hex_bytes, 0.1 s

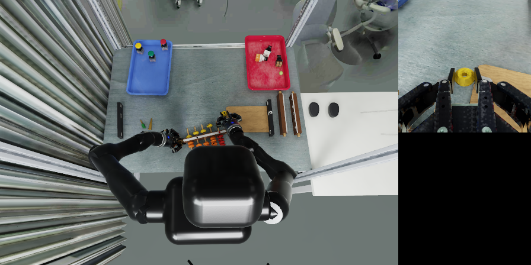R 120 1173 468, -22 59 78, 96 0 27, 33. L -109 1232 327, 60 79 14, -23 0 97, 21. Camera 1247, -1 96 30, 100 2 0

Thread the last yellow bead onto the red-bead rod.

7FF72D7FF80677C7FAFFF800800800800800800FFF
